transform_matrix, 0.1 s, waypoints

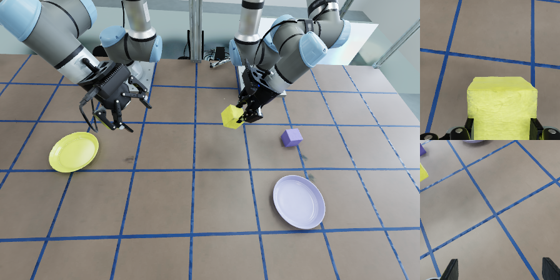R 494 -150 273, 14 48 -87, 87 -48 -12, 88. L 406 161 196, 3 -48 -88, -99 -11 3, 51. Camera 814 21 708, -50 6 -86, 2 100 6
right matrix: 0.471 0.871 0.140 0.494 0.736 -0.476 0.482 -0.150 0.486 -0.124 -0.865 0.273; gripper: 0.088
left matrix: 0.110 -0.993 0.029 0.406 -0.870 -0.111 -0.481 0.161 0.481 0.028 -0.876 0.196; gripper: 0.051

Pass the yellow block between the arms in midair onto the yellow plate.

right matrix: 0.151 0.987 0.062 0.467 0.747 -0.155 0.647 -0.100 0.647 -0.052 -0.760 0.265
left matrix: 0.030 -1.000 0.010 0.438 -0.758 -0.029 -0.652 0.067 0.652 0.012 -0.758 0.201; gripper: 0.011
